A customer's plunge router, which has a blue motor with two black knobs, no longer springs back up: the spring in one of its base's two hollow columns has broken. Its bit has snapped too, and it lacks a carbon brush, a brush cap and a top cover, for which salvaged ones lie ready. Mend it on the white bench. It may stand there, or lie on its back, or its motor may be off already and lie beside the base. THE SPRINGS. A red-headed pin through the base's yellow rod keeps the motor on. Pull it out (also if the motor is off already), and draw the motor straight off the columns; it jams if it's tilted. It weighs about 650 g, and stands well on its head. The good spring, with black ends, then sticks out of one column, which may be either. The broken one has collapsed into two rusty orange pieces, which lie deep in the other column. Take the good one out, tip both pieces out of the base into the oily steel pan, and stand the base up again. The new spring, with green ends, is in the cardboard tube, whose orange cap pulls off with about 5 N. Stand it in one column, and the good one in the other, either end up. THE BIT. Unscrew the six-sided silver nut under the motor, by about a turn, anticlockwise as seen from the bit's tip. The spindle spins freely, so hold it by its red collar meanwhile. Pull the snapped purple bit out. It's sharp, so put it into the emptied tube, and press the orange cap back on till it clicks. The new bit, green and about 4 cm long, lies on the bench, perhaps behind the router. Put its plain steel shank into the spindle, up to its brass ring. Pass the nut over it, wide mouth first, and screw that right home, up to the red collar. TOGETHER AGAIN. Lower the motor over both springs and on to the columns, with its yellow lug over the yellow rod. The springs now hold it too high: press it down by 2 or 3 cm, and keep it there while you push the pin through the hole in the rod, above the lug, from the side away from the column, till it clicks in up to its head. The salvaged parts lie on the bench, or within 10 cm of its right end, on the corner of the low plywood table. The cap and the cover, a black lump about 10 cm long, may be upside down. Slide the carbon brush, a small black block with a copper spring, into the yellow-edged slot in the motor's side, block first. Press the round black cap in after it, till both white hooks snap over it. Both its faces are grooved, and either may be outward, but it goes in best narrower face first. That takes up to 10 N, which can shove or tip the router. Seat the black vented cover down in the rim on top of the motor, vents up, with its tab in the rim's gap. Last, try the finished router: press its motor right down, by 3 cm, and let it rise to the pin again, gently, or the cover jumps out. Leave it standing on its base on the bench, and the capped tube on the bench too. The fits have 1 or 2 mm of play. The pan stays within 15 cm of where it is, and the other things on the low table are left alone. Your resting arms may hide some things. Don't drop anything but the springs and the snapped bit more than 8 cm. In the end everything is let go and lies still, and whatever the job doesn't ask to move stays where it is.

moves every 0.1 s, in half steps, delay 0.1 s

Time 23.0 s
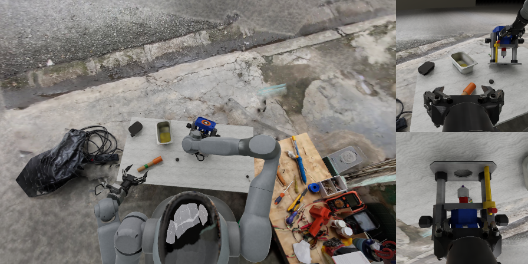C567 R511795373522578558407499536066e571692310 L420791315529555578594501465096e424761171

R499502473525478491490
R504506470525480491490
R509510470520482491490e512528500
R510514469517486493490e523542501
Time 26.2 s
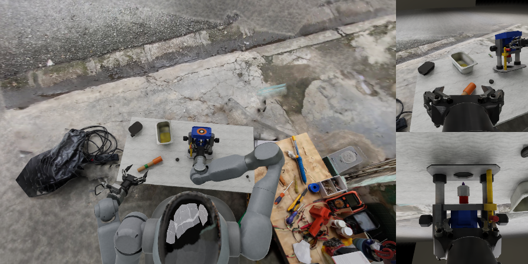C567 R507796361505555583400501506066e582712308 L420791315529555578594501465096e424761171

R500500470
R500504470497496499490e519526489
R500506470e523534488
R502508470498498501490
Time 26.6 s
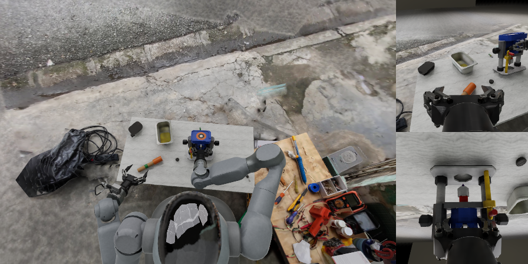C567 R507797355503556583400502503066e584714307 L420791315529555578594501465096e424761171

R502510470498496501490
R502510474
R502508478e515522490
R502506487e517524489
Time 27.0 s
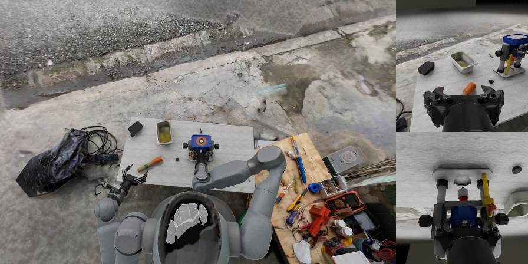C567 R507798350501556583400501501066e586717305 L420791315529555578594501465096e424761171

R501506490498498501490e520526487
R501506490e521528484
R502506487
R501506486498498501490
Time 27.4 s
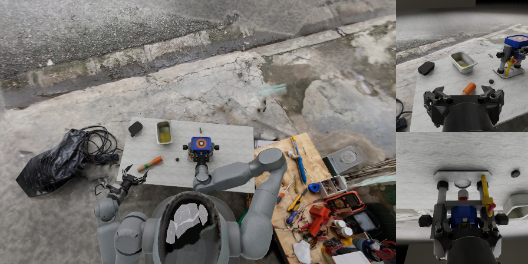C567 R507799348500556583400501500066e588720304 L420791315529555578594501465096e424761171

R500504488e502500499
R502502495e505508497
R502502495
R502500495
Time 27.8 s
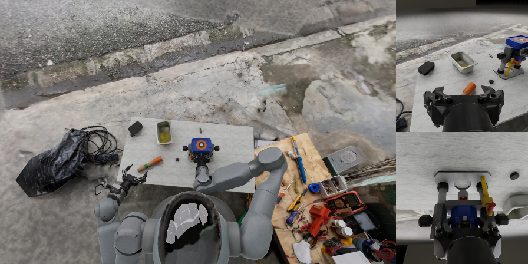C567 R507800347500556583400501499066e588720304 L420791315529555578594501465096e424761171

R502500495
R502502495
R500502496
R500502496
R500502496
R500502496
R502502495
R500502496
R500502496
R500502496
R500504496 L514498526507500496500
R500508496 L529494553513502495500
R500510496 L537496564515502494500e470518528
R501508497 L525498541509500495500e456496511
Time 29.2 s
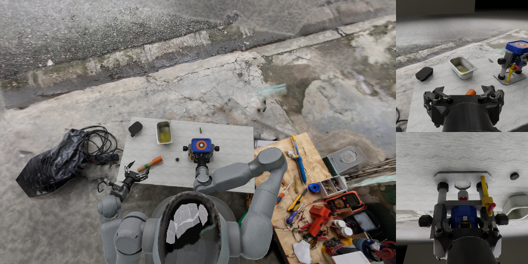C567 R507800347500557582400501499066e588720304 L424790322530549582593501465096e424765174

R501506497499500498514e507518492 L527502537509502495500
R501504497499500498509e508518493 L531500552513502495500
R502502499500500500506 L536498562515502494500e471522539
R502496504 L524500539509500495500e460502522
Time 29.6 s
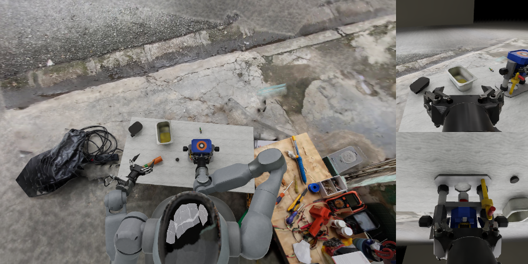C567 R507801346500557582400501499074e588722304 L430789333532540586593501464096e419767179

R501496493501498502500 L535500531503504496500
R502494483501494502500 L548492538500506496500
R503494476500494500500e525514484 L557486546502506495500
R504494486e523520483 L534492529e465506533
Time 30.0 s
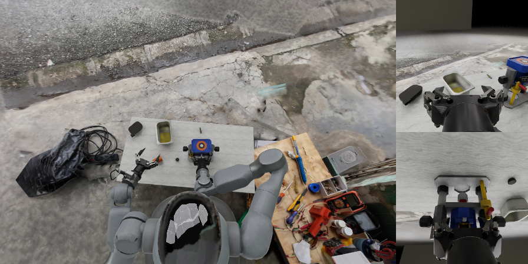C567 R507801344497557582400501496074e590722303 L438787341536537586592499462096e412770186

R503490480500490500500 L542492506488504500488e449496532
R503478471503480501500 L559490491475508505488
R506480469500480500500e553488468 L567470493480510502491
R510484469499480498500e561486462 L563478486481506503488
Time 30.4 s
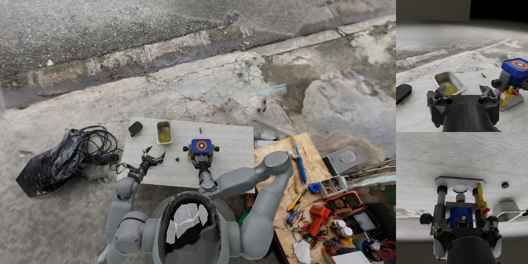C567 R506798338488557581401501485074e596721299 L447786342538546580591494460086e399769197

R510482467501476502500 L567496472474504507490
R511486471500478500500 L564494472477506508493e383406628
R522488479501480502500 L562496475480498509486e433448632
R523484483503476505500 L566504475480490509488
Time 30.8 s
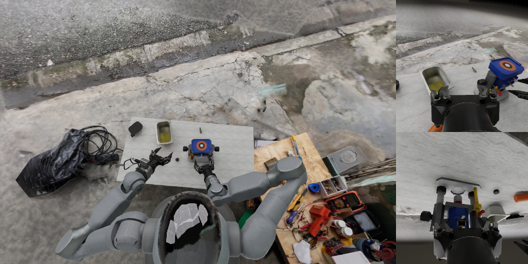C567 R506795332474557578405500468074e608716291 L458784338536560571592490462074e372752220

R533490486502480504500 L571502472482494505492
R546490497506482506500 L571506475485488506487e551564618
R557488508508480510500 L569512476484482509488e594594617
R560494513504486507500 L570510473487488505492
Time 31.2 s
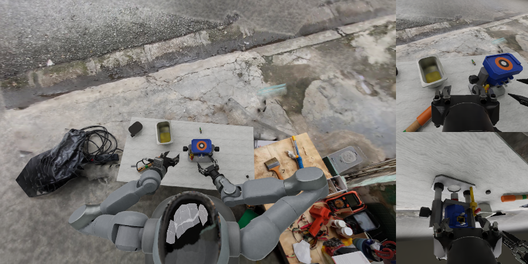C567 R510792328456552573413496450074e621708276 L470786334524571566596492474057e375758246

R556492519505488509505 L566512480488486507487
R542484523509482513505e544490396 L564522479484480509488e504192853
R543488524508486510500e533498418 L528528485486476519492e536148836
R537486530508488510500 L507544485481464528487e620128806
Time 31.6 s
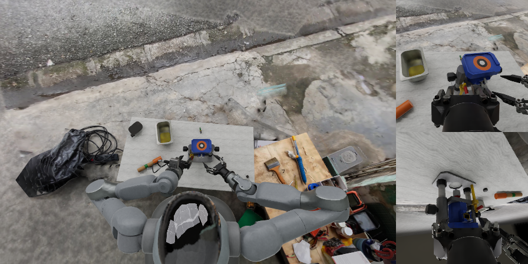C567 R517790330442546567422491438077e632703257 L490786328525576560596486477043e387752278

R524478530511482512500 L492550493481452536488e686144756
R524486528509484509500 L472542511489452538492e687204683
R520484532510482510505 L450522534500462534500e638278602
R510474535511476517505 L460500540508484519500e565380531
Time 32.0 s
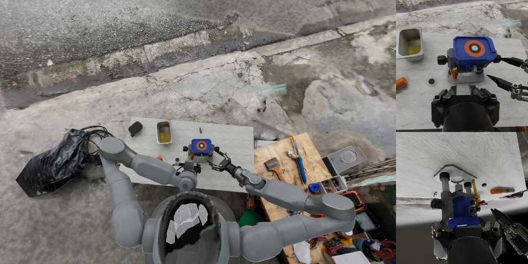C567 R520786333429536560432488427078e634703250 L496793322506585552600495496031e407713314

R509476541514474517506 L487500514503498505500
R503480539514474517500e490522535
R496484534513472516505e486534542 Le520460503
R493480538514474517500 Le524448503
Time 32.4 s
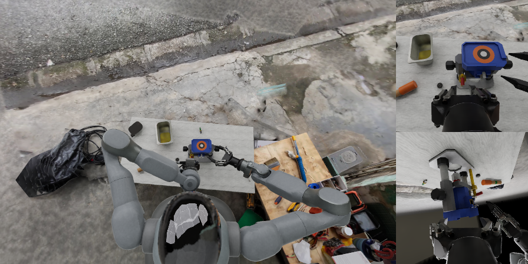C567 R519781338414521546450486414085e632705256 L493793325500584554600500500031e414699317

R487484535517474518505 L498496505
R480492527517474518500
R475496521515474519505e469570547 Le513476499
R471496518515472519500e467586539 Le516472500
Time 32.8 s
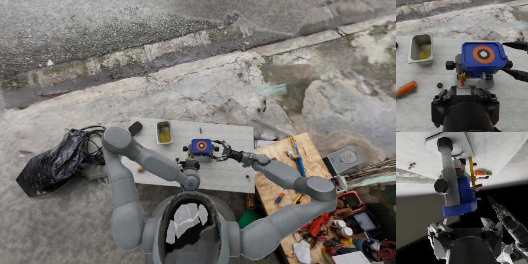C567 R516778341404504529471489405090e626713268 L493793325500584554600500500031e417693318

R477492524515478519500 L497498504
R477492524513482516500
R480494518509486513500
R489496513507492508500e481548503 Le509488500
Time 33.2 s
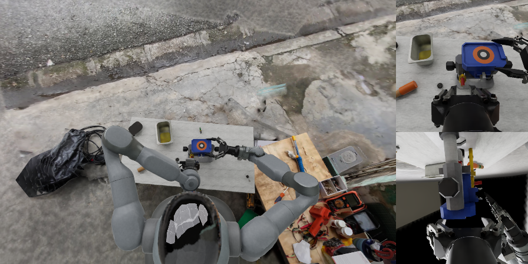C567 R511778343401489513488494401092e620728274 L493793325500584554600500499031e418689317

R491496509506494506505e483544498 Le510486501
R493494508507492508505
R490494510507492508500
R488498511507492508500
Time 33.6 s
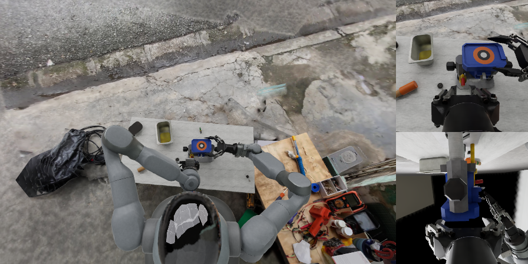C567 R509777344402484506495497400096e616736275 L492793325500584554600500500031e419688317

R488500507507492508500e473550501
R490500508506494506500e476552493
R499492510
R501492511
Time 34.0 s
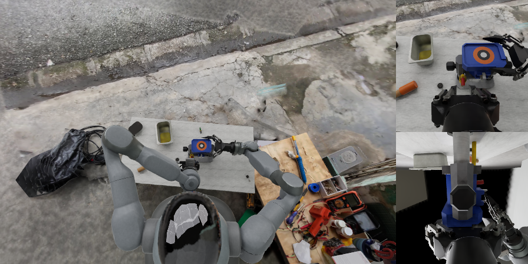C567 R506777344402479500500500400096e611744276 L492793325500584554600500500031e419688317

R502498504
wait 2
R503514501 L502516508
R504524503501498497500 L504528516500498500500
R504526503 L501530518
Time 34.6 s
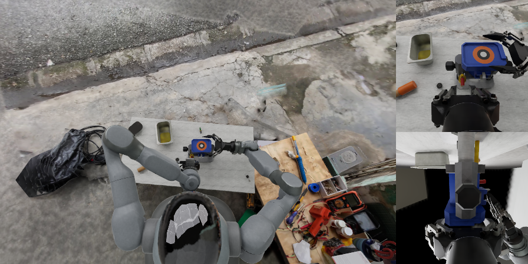C567 R507778345402479500500501400096e610745276 L493795326500584554600500500031e419688318

R502518504e490532485 L501522515
R501516502e490538478 L500518512
R503506505 L501514511
R502502508 L500512509
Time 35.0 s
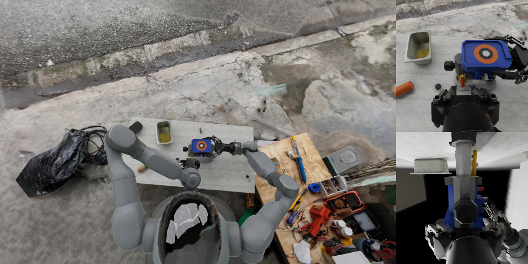C567 R507783344402480499501500400096e608751275 L493799328499584554600500501031e420691318

R501508502 L500512509
R500510500e491524487 L500512509
R501510502e490528485 L500510509
R503504505 L500510509
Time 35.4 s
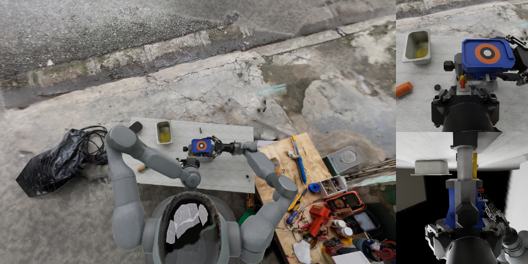C567 R507785344402480499501500400096e606753274 L493801330499584554600500501031e420693319

R503500505 L500506504
hold
hold
R500500500502500499460 L501500502500500500470
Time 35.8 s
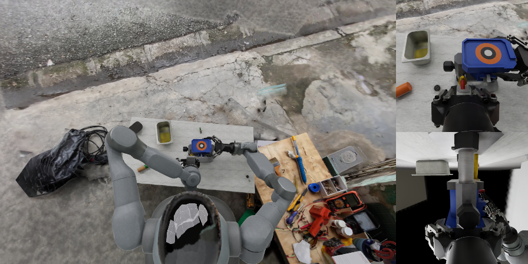C567 R507785345402479499501500400096e605755273 L493802330499584554600500501031e420693319

R500500500502500499460 L501500502500500500470
R501500502500500500460e497508495 L501500502500500500481
R501498502500500500460e497508495 L501500502500500500492
R501498502501500502460 L501500502500500500492
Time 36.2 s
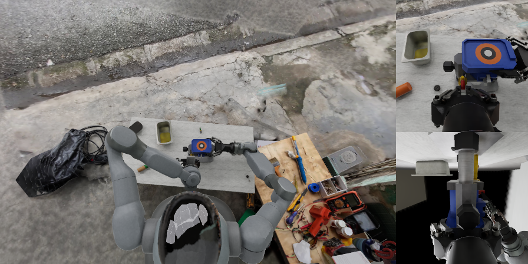C567 R507785345402480499501501400081e605756272 L493802330499584554600501501010e420693319

R501498502500500500460 L501500502500500500492
hold
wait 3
L500500484
L501500472
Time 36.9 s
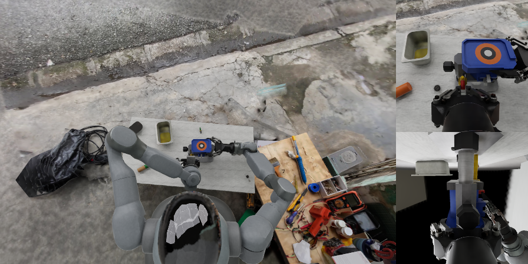C567 R507785345402480499501500400081e605756272 L493802330499584554600501501010e421693319

L501500468
L500498470
L500498475
L499496478
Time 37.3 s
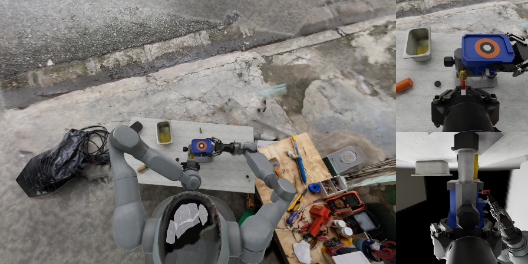C567 R507785345402480499501501400081e605756272 L493802326499584554600500501010e423694319

L498496480
L499498482
L500496484
L499496485
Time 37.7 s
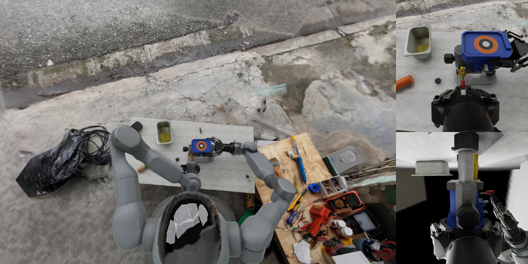C567 R507785345402480499501501400081e605756272 L493802323499584554600500501010e424694320

L499496485
L500498491
L499498494
L500498496
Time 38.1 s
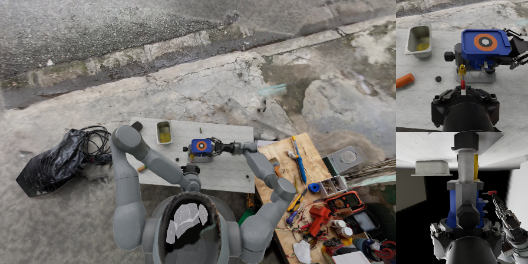C567 R507785345402480499501501400081e605756272 L493801321499584554600501501010e425693320

hold
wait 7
L493514495497512499491
L485528490494526501491
L468540488493530504491
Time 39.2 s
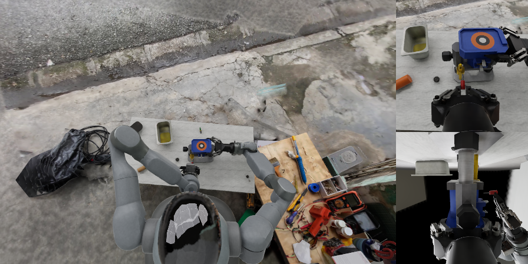C567 R507785345402480499501501400081e605756272 L493803320503585553600500494010e422693319

L467540493493530504491
L457546496493530504491
L455548502495530503491e426500470
L447552504495530503491e424502466
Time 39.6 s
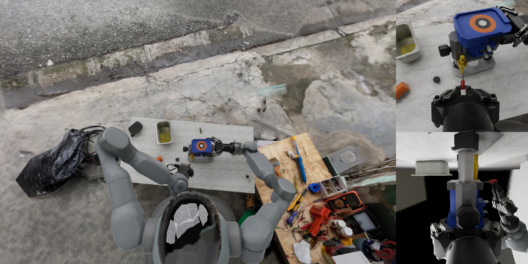C567 R507785345402480499501501400081e605756272 L487811319514587547595501470010e410692315

L448552506494528501491
L462532509496514502491
L467526511499512503491
L473528508498518501491
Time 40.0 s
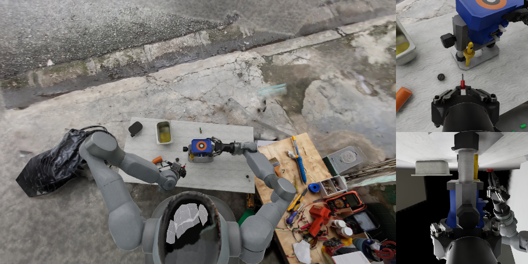C567 R507785345402480499501501400081e605756272 L480819320522588541588500453010e399692310

L464532509496514502491
L474524510498510501491
L483522507
L490520503
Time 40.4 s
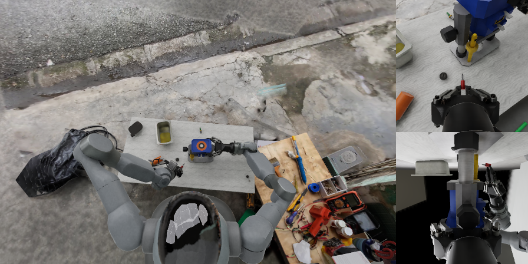C567 R507785345402480499501501400081e605756272 L476824321526589538583499445010e396691307

L496520500
L496514502e496516500
L496512502e495516498
L496512502
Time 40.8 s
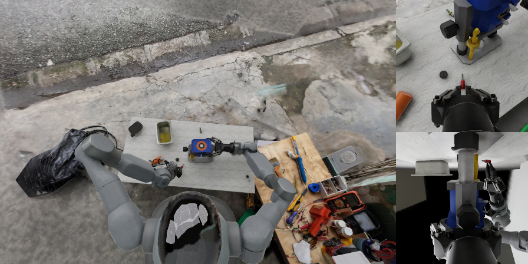C567 R507785345402480499501501400081e605756272 L475827321526589538583500444010e396693308

L496514502
L497514504
L497512504
L498506501
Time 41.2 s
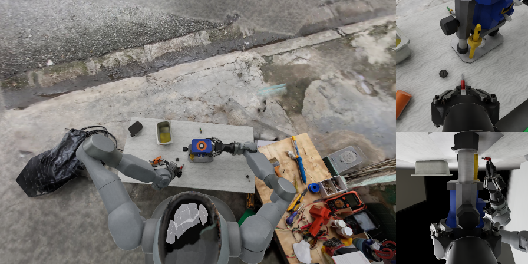C567 R507785345402480499501501400081e605756272 L475829321525589538583500445010e396695308

hold
L498502501500500500520
L498502501500500500520
L498502501500500500516
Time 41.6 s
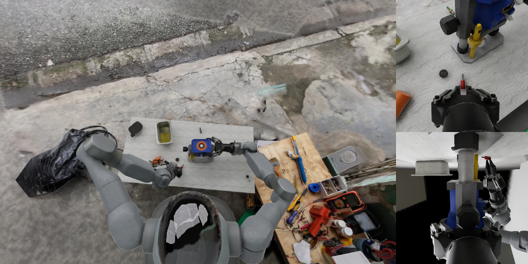C567 R507785345402480499501501400081e605756272 L475829321526589538583500445018e396695308

hold
hold
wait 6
L503474501502498499500
L504446503504498500500
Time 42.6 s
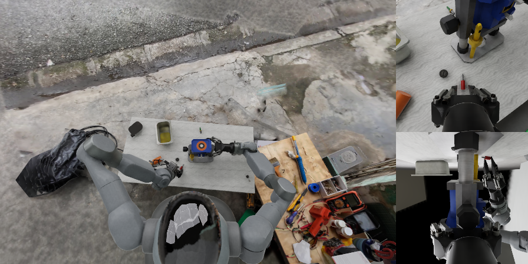C567 R507785345402480499501501400081e605756272 L475829322525589538583500445028e396695308

L519456510516496491506
L531480515525492487506e500542504
L527500508525490487508
L534500511526490486505
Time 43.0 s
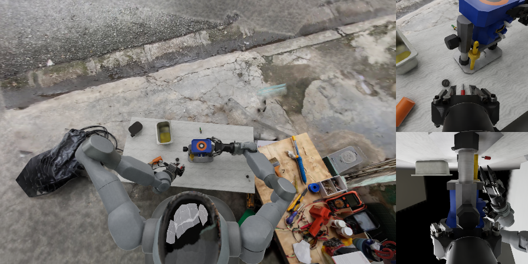C567 R507785345402480499501501400081e605756272 L478822326529581552586502449034e395698308

L532504512526492486508
L529504516526492486506
L514506508514494492500e500556496
L514506508511496494506e488558486
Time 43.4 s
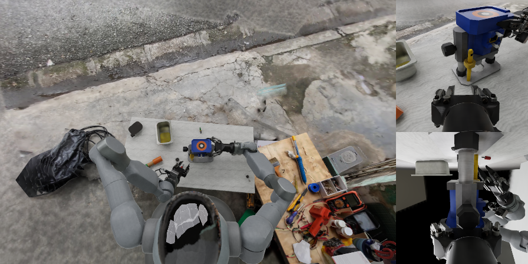C567 R507785345402480499501501400081e605756272 L484822329533566567589502455042e401711311

L515498519518492490505
L517502514518494490500
L512504505509498495500e485546481
L508502507507498496505e473546471
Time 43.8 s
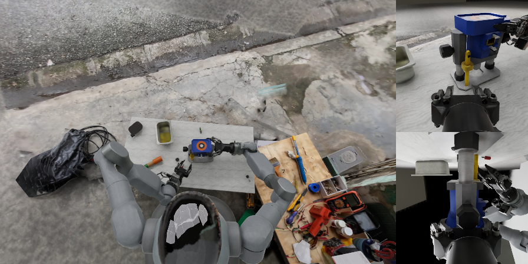C567 R507785345402480499501501400081e605756272 L488822331534557575591502458047e401722310

L506500511509496495505
L509500509509496495500
L511500508509496495500e488542477
L511500508509496495500e480548468
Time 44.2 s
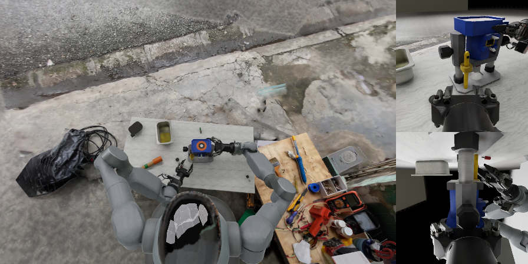C567 R507785345402480499501501400081e605756272 L490822333534551579591501460051e399729306

L503502510509494495500
L504500507505498497500
Le493508492
Le491506491
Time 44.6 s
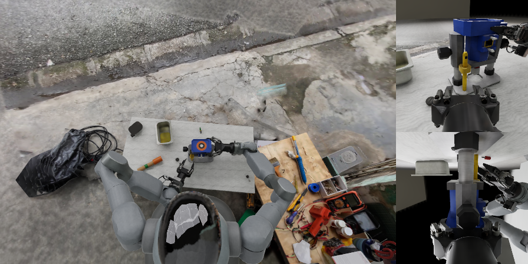C567 R507785345402480499501501400081e605756272 L491822334534546582592500461051e397736303

hold
hold
hold
L502504520500484500500
L502510538500468500500
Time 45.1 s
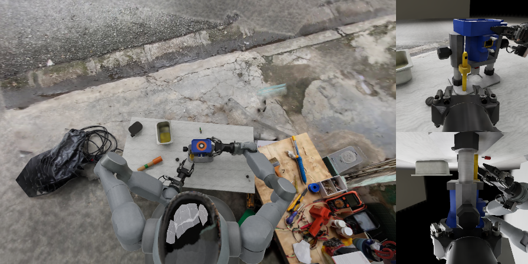C567 R507785345402480499501501400081e605756272 L490822335532546583593501464051e396737301

L509506525500480500500e512550480
L505508522500482500500e501554468
L494512526498476501500
L506506528499478498500
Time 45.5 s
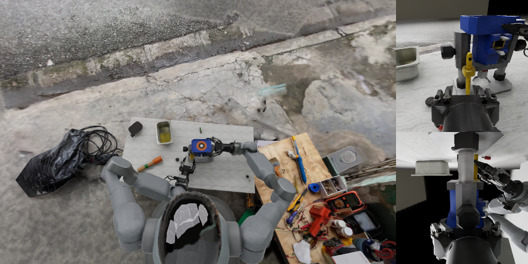C567 R507785345402480499501501400081e605756272 L491824340517547587598501480051e400747299

L502504517500488500500e507536480
L501506511500490500500e500540470
L495508512499486498500
L501504515500488500500
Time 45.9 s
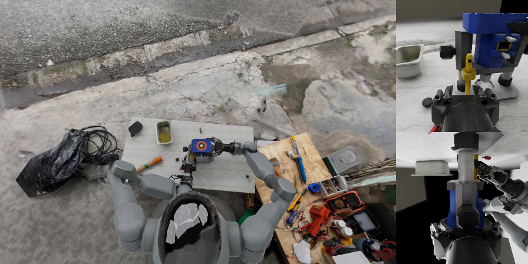C567 R507785345402480499501501400081e605756272 L491825344508547588600501490051e404754296

L502504512500490500500
L501504511500490500500e507536471
L501506511500488500500e505544463
L500508509499488498500
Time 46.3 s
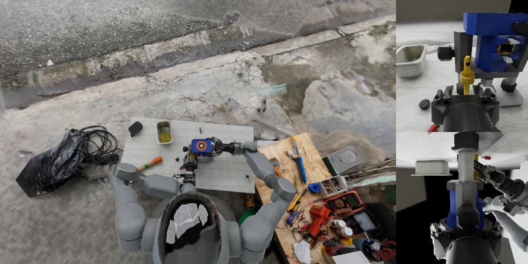C567 R507785345402480499501501400081e605756272 L491826346502546589600501498051e407758294

L502500508
hold
L499500498500500500460
L499500498500500500460
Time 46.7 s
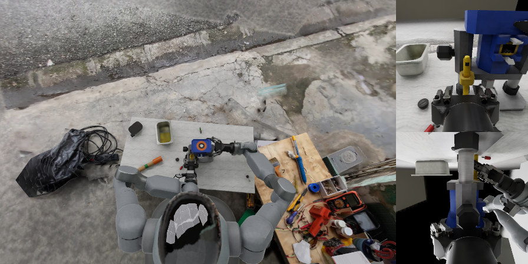C567 R507785345402480499501501400081e605756272 L491826347499546589600500501046e408762291

L499500498500500500460
L499502498500500500467
L499502498500500500467
L501500497498500501467
